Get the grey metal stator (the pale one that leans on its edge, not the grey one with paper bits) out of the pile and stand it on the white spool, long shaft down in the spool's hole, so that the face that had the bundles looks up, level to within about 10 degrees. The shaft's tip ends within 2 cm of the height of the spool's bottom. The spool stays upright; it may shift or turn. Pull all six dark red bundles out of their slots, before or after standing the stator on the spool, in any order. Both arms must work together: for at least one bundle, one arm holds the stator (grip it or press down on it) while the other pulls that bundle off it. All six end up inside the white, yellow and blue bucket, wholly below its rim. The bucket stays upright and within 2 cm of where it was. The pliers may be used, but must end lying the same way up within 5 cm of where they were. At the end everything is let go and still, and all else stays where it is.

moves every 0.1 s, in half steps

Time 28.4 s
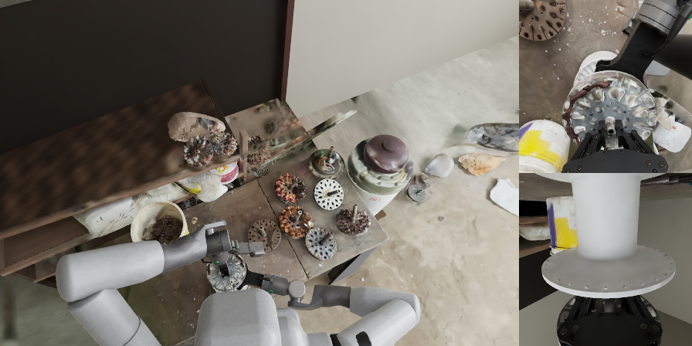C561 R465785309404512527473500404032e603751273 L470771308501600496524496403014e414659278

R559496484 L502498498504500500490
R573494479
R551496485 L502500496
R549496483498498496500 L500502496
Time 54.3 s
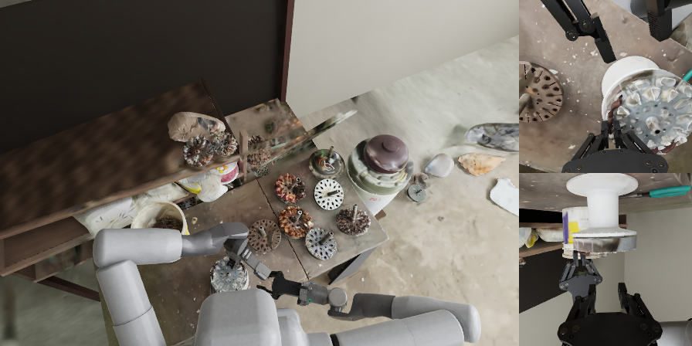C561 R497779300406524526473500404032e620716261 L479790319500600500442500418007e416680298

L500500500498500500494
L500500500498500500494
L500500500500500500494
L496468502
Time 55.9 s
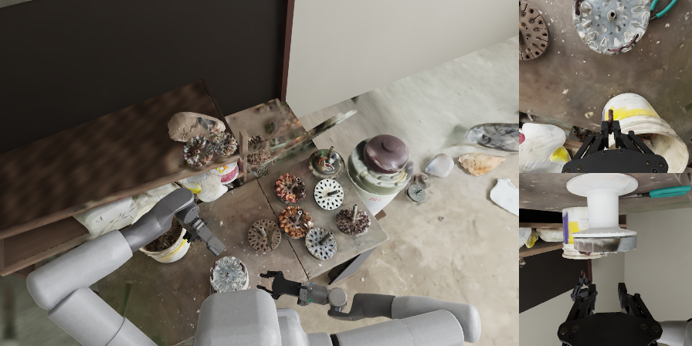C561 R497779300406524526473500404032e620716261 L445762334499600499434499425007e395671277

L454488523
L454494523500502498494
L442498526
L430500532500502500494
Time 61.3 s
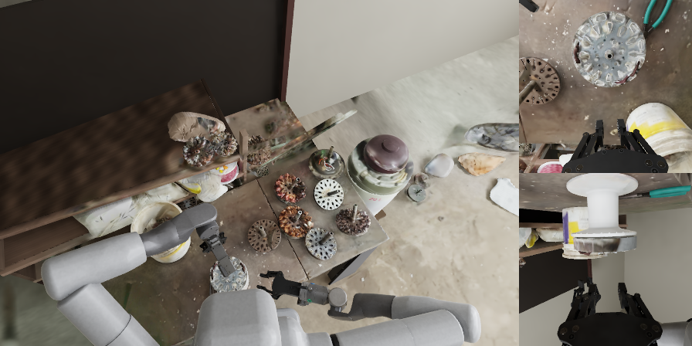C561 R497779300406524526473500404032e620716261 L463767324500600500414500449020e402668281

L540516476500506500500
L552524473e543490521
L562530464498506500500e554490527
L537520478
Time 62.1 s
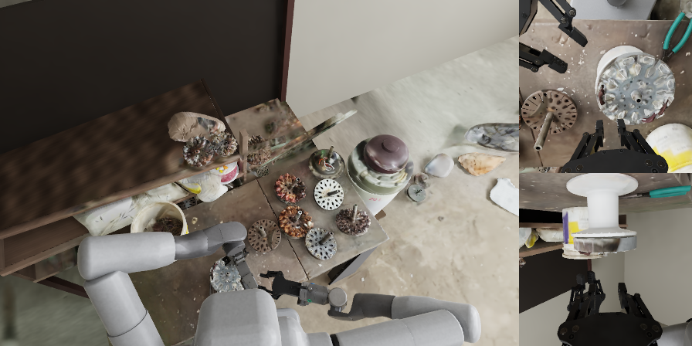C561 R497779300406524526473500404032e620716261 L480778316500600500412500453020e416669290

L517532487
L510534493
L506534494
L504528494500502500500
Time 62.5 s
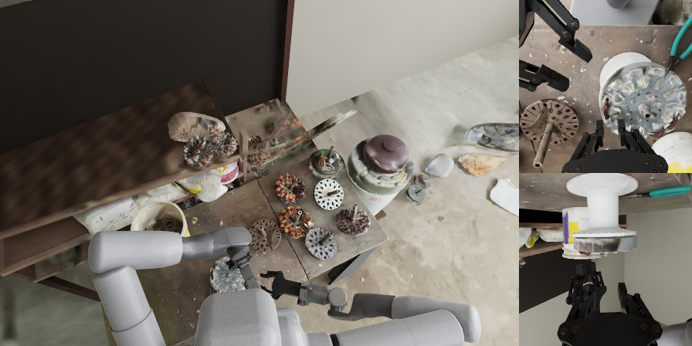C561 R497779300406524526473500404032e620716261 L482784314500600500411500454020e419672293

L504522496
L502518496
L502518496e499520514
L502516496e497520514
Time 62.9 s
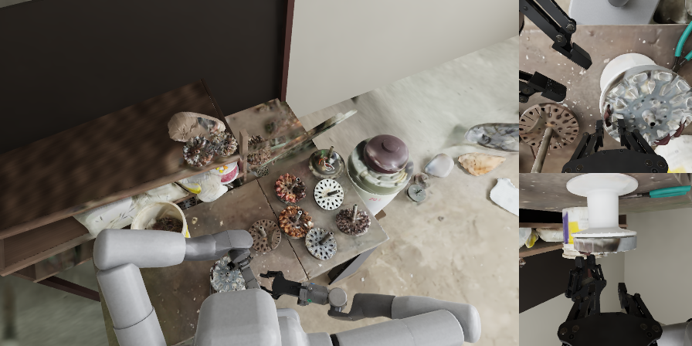C561 R497779300406524526473500404032e620716261 L483788314500600501411500454020e420674295

L504514494
L504514498
L504510500
L502504500
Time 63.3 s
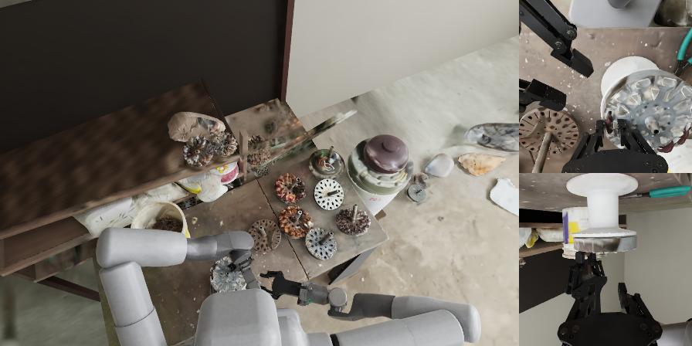C561 R497779300406524526473500404032e620716261 L483790313500600500411500454020e420676297

hold
hold
L500500500498502500480
L500500500498502500480
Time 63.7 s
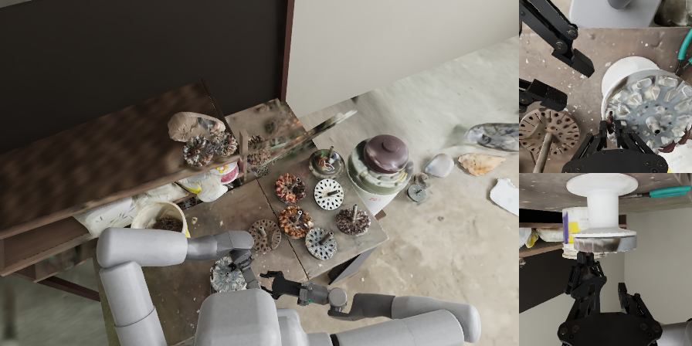C561 R497779300406524526473500404032e620716261 L484790314500600500411500455009e420676297

L498500500500500500490
L498500500500500500494
L498500500500500500494
L498500500500500500494
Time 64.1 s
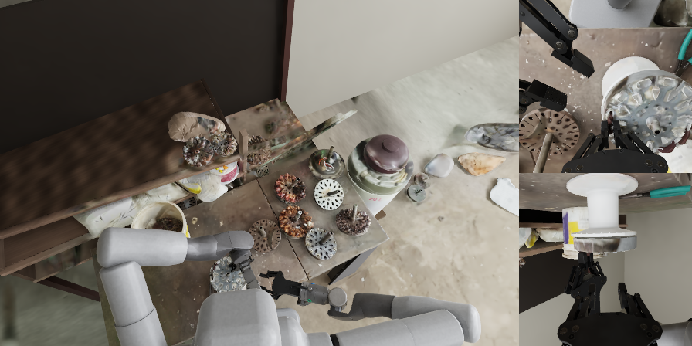C561 R497779300406524526473500404032e620716261 L484790314500600500411500455007e420675296

L496470502
L494442502
L473418512
L457410521
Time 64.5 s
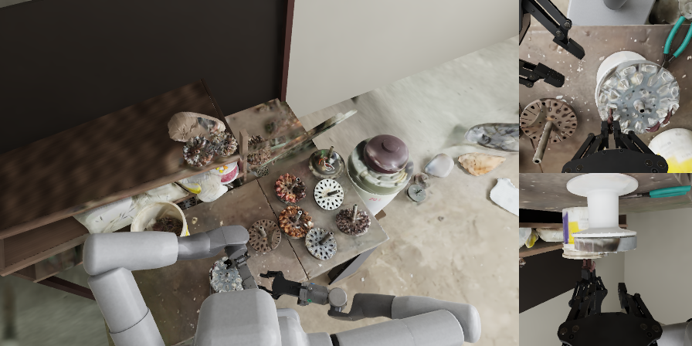C561 R497779300406524526473500404032e620716261 L479779314500600499411499455007e414671291

L434418532
L422430533
L424452531502496500494
L434464530
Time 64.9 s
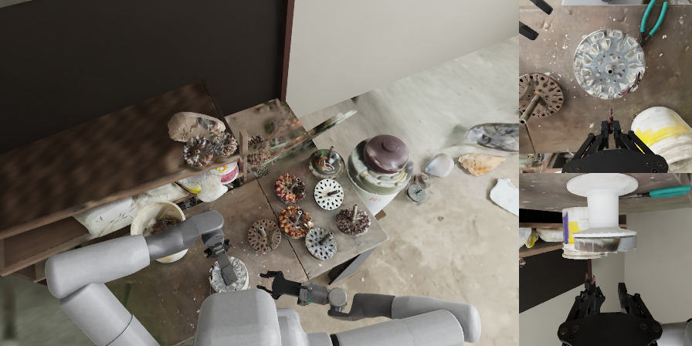C561 R497779300406524526473500404032e620716261 L464767320499600499411499455007e402668281

L438470526
L463480518e484492475
L463484518e483494477
L446484523
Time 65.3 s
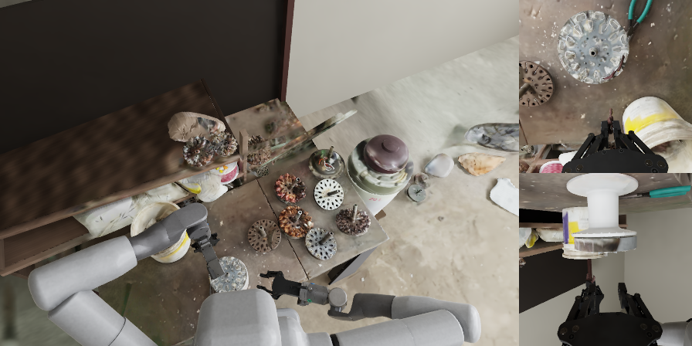C561 R497779300406524526473500404032e620716261 L454763324499600499411499455007e397668276

L434480528
L461488518
L461492518
L445492521500498498494
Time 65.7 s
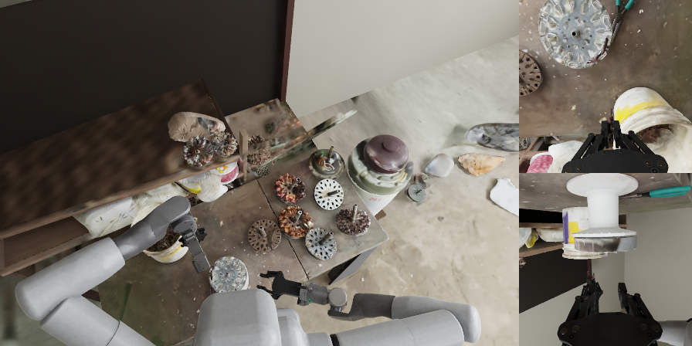C561 R497779300406524526473500404032e620716261 L444761328500600499411499455007e391670272

L430490528
L459492519
L461498518
L447504521
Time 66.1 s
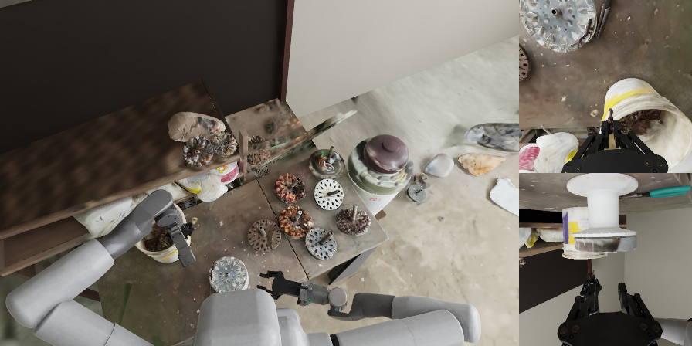C561 R497779300406524526473500404032e620716261 L434761332500600500411500454007e387673269

L430506528
L459504515
L461512516
L451522519
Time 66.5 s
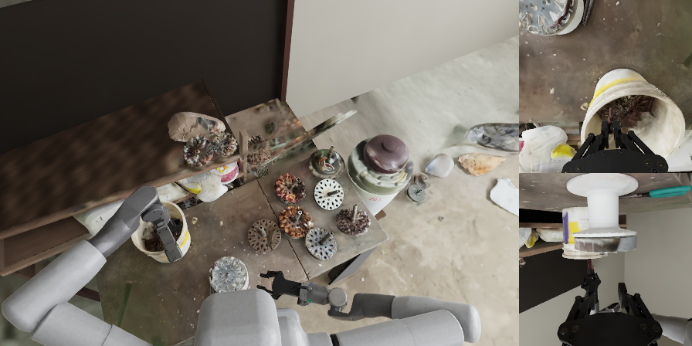C561 R497779300406524526473500404032e620716261 L423762336500600500411500454007e384676268

L436528524500496500494e474540500
L463516514e482532501
L475528510
L469544516
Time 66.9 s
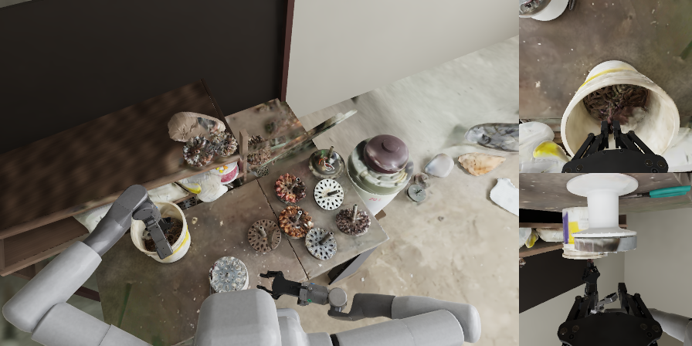C561 R497779300406524526473500404032e620716261 L414768339499600500412499453007e380682268

L457556515
L469564510
L482570505e485550511
L490570499498498498494e483552511
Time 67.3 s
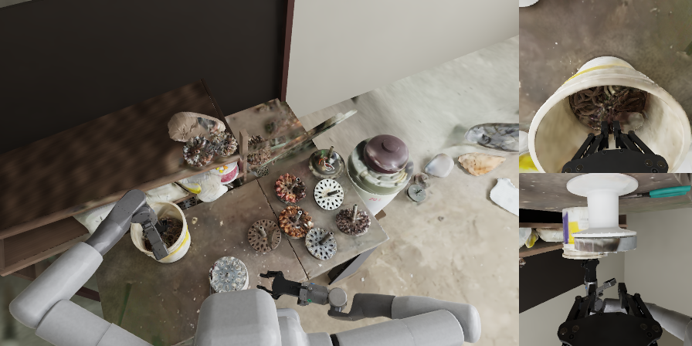C561 R497779300406524526473500404032e620716261 L408781341499600500412499453007e378689270

L498546500
L502534500
L504532502
L504534500
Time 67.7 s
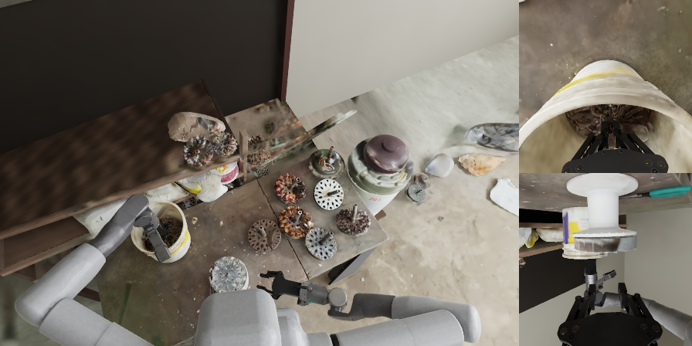C561 R497779300406524526473500404032e620716261 L408789341500600500412500452007e377693272

L502528500e496526506
L502522500e494526504
L504518500
L504516500
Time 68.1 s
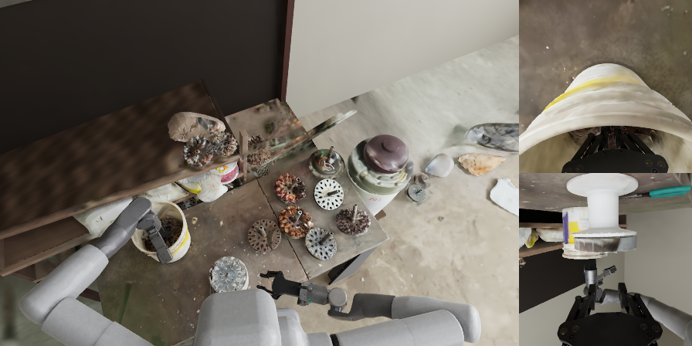C561 R497779300406524526473500404032e620716261 L408793341500600499412500452007e377697273

L502514502
L502514502
L502514502
L504508500
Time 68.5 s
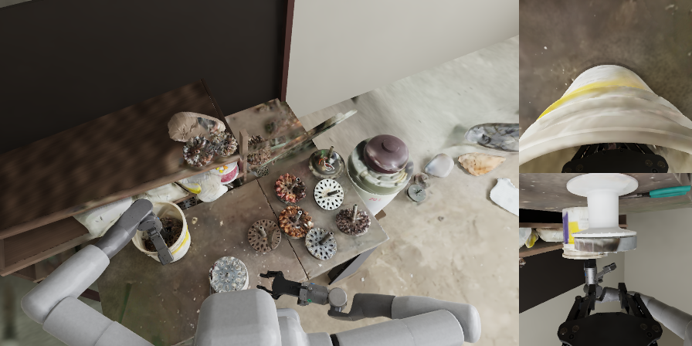C561 R497779300406524526473500404032e620716261 L408796341500600500412500452007e377697273

hold
hold
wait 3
L504454500500508500515
L506408498500516500515
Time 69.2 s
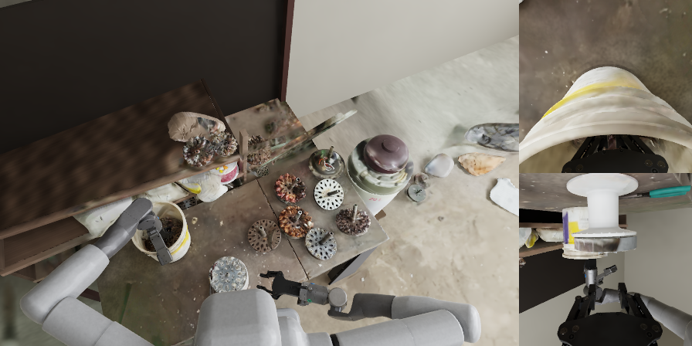C561 R497779300406524526473500404032e620716261 L409791340500600498410499455013e377696272

L518384495504520500512
L529388486504520500500
L552406469502522498500
L565420460502522498500
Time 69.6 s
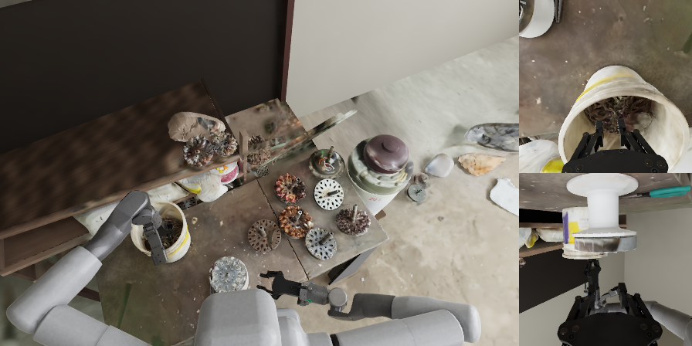C561 R497779300406524526473500404032e620716261 L417771335500600499405500469020e377689268

L567450456502520500500e513454485
L561472460502516500500e517454491
L555484457500514502500
L534490474502508502500
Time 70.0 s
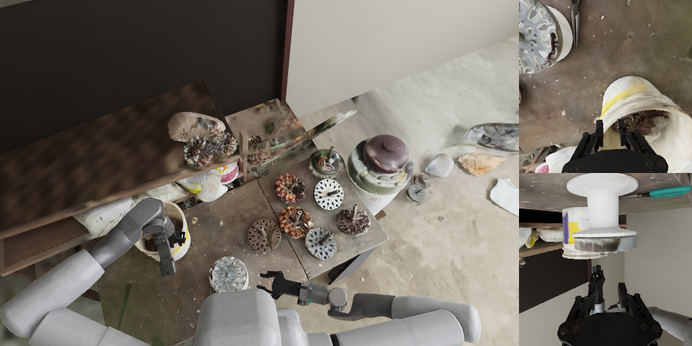C561 R497779300406524526473500404032e620716261 L429765327500600499402500479020e379682266

L538498474502510500500
L550504465500512500500
L561506458500516500500e522470507
L538502472500510500500e520472503
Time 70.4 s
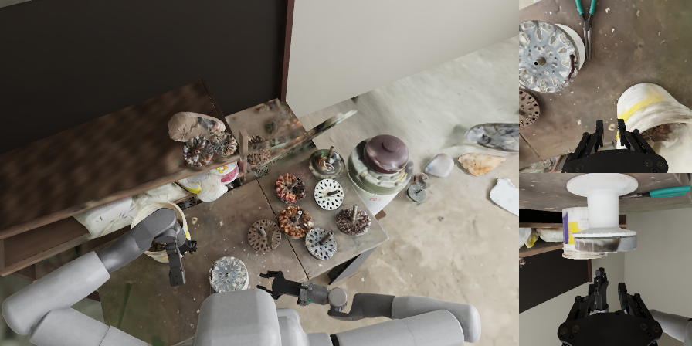C561 R497779300406524526473500404032e620716261 L438766321501600500401501486020e381679267

L532512474500508502500
L544522469500510500500
L555530457500516500500
L536518472500510500500
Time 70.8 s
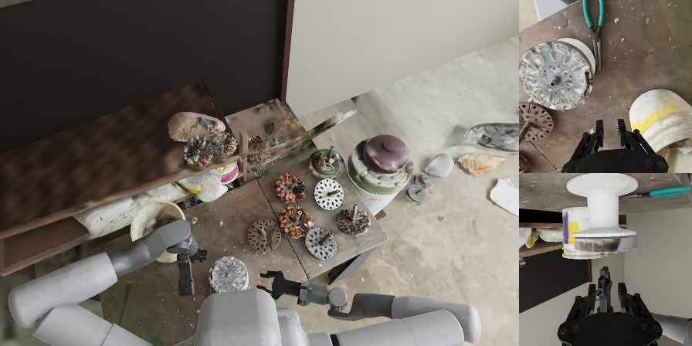C561 R497779300406524526473500404032e620716261 L447770314500600500400500494020e384677270

L530528476498510502500
L536544476500512500500
L538552468498514500500
L526534476498510500500
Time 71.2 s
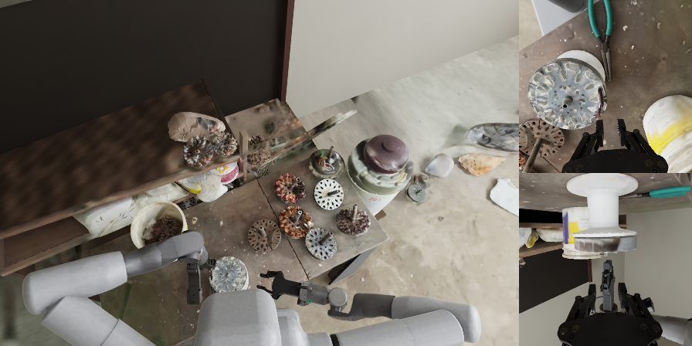C561 R497779300406524526473500404032e620716261 L453778310500600500400500502020e388678276

L513532487500506500500
L508534495
L504536492498502502500
L502530494
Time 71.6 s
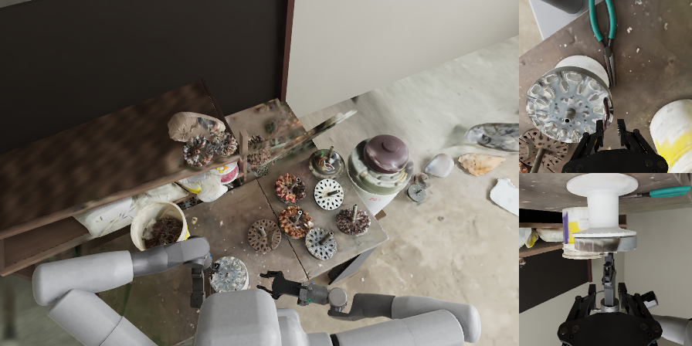C561 R497779300406524526473500404032e620716261 L455784308500600500400500504020e389680279

L502524496498502500500e495524514
L502518498e491526509
L504514498
L502514500500502500500
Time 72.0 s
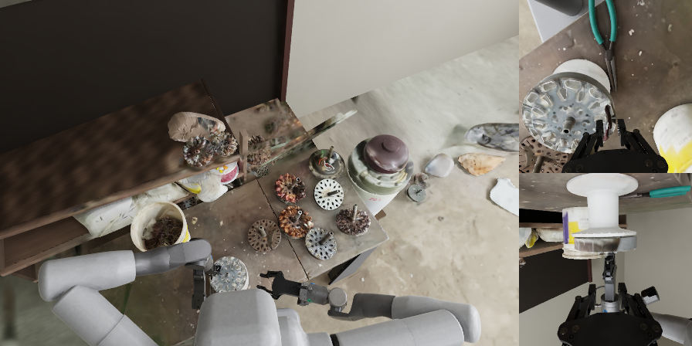C561 R497779300406524526473500404032e620716261 L456788308500600499400500505020e389683282

L502514500
L502514498
L500510498
L498504500e494512502
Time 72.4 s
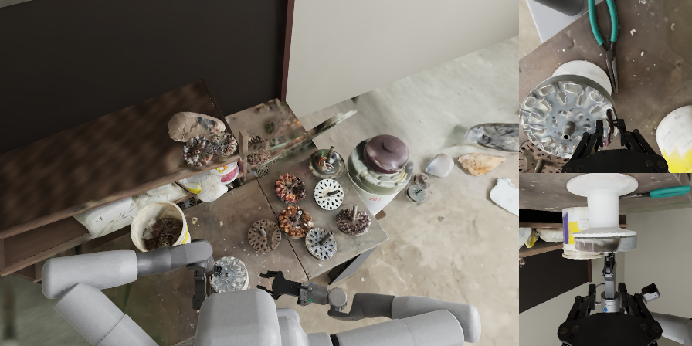C561 R497779300406524526473500404032e620716261 L456790308500600500400500506020e390684283

Le492512499
hold
hold
hold
hold
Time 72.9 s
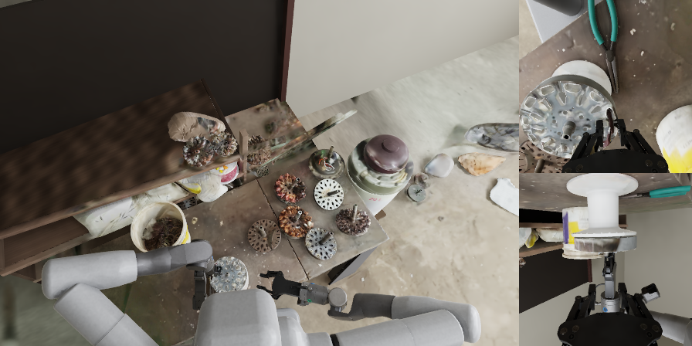C561 R497779300406524526473500404032e620716261 L456790308500600500400500506020e389685283

L498502500500500500480
L498502500500500500480
L500500500500500500490
L502500500500500500494
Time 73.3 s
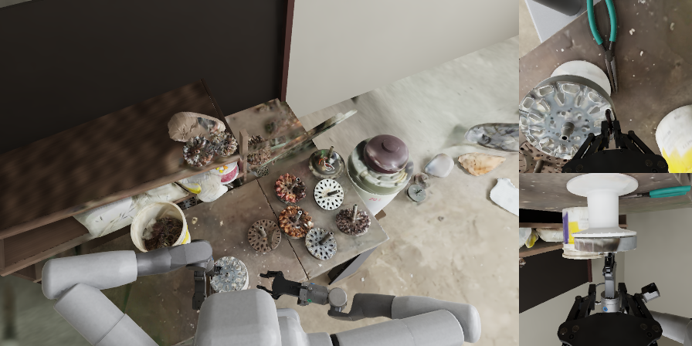C561 R497779300406524526473500404032e620716261 L456790308500600500400500506007e389685283

L500500500500500500494
L500500500500500500494
L500470502
L498440504
L479414523502492500494
L462404538504484500494
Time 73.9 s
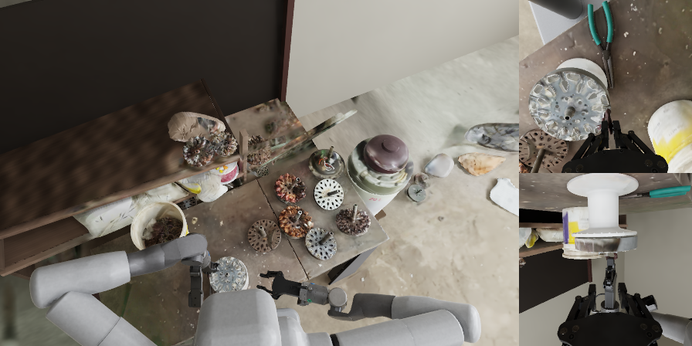C561 R497779300406524526473500404032e620716261 L453778309499600497400499502007e386681277

L444412559506480498494
L432426566504480498494e483476449
L432450560502480500494e492478463
L436464554504484502494
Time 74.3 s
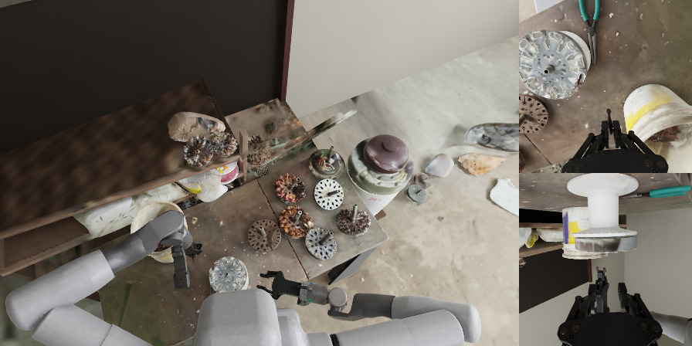C561 R497779300406524526473500404032e620716261 L441766320500600499400500490007e383678268

L443474547502486500494
L464484530500490500494
L462492532500490500494
L449494541500488502494e502496498
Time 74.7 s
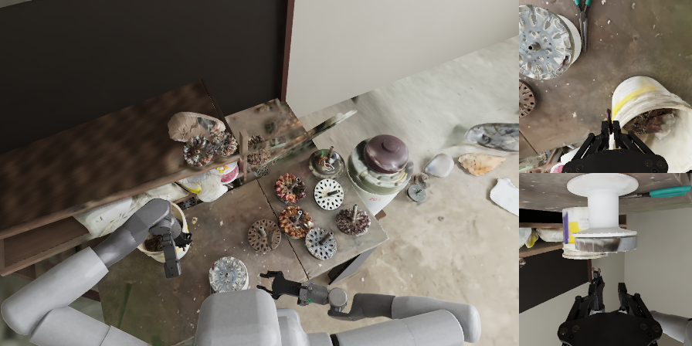C561 R497779300406524526473500404032e620716261 L433763327501600499402500483007e382678267

L439494548500486502494e502498500
L460494532502492502494
L462506530502490500494
L452516537500488500494
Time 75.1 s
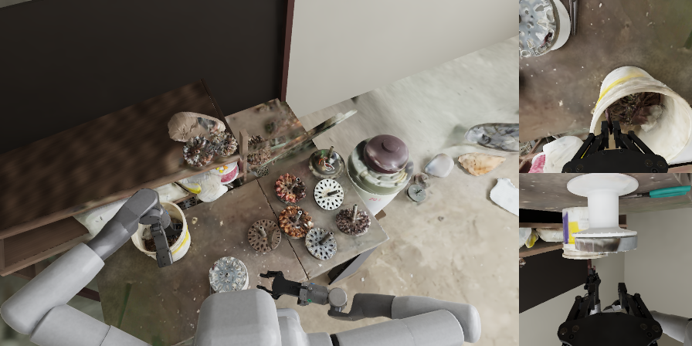C561 R497779300406524526473500404032e620716261 L424763334500600500403500476007e382679267

L439520544498486500494
L462514528500492500494
L471530522500490502494
L468546526500488500494
